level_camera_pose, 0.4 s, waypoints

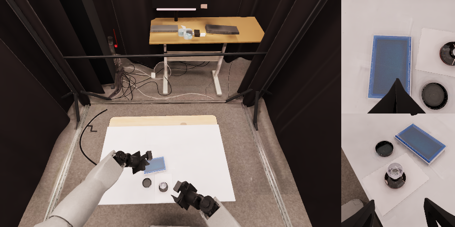R 19 919 164, -64 64 42, 54 -1 84, 59. L -138 937 304, 56 82 14, 24 1 -97, 0. Base. Camera 1037, -1 82 57, 100 1 0
R505730291436564542554499584059 L465734326556582514524501403000 B500500500

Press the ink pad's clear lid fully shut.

R505730291436564542554499584060 L459728325555582515524501403000
